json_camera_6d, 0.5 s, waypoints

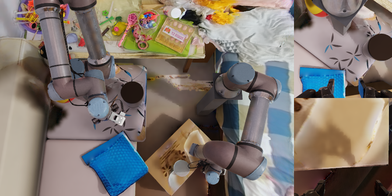R 443 453 1682, 20 -5 98, 66 -73 -17, 88. L -200 90 1199, -4 18 98, 82 -56 14, 48. Camera 2004, 0 -26 -97
{"right": {"position": [0.443, 0.453, 1.682], "rotation": [-0.720, -0.684, 0.114, 0.665, -0.728, -0.168], "gripper": 0.088}, "left": {"position": [-0.200, 0.090, 1.199], "rotation": [-0.574, -0.809, 0.125, 0.818, -0.559, 0.135], "gripper": 0.048}}

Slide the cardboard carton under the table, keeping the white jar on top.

{"right": {"position": [0.442, 0.458, 1.708], "rotation": [-0.721, -0.685, 0.108, 0.666, -0.727, -0.168], "gripper": 0.088}, "left": {"position": [-0.199, 0.090, 1.198], "rotation": [-0.566, -0.814, 0.131, 0.823, -0.550, 0.139], "gripper": 0.049}}
